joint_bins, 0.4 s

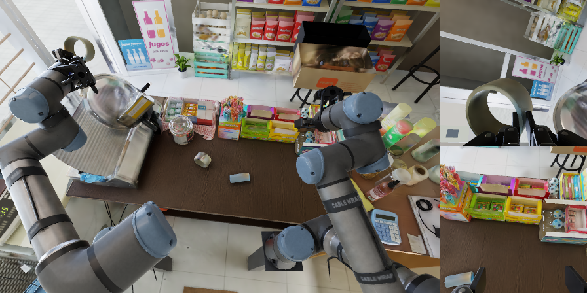R joints -72 -53 -112 -77 81 17, 374 -400 429, 48 -1 -88, -2 -100 0, 88. L joints -49 -65 -113 -23 55 88, 534 416 590, 95 6 -30, -27 -26 -93, 12. Camera -120 -49 1085, 53 -2 -85, -1 -100 1

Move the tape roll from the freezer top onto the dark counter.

128 128 128 128 128 128 255 119 159 117 127 119 120 0
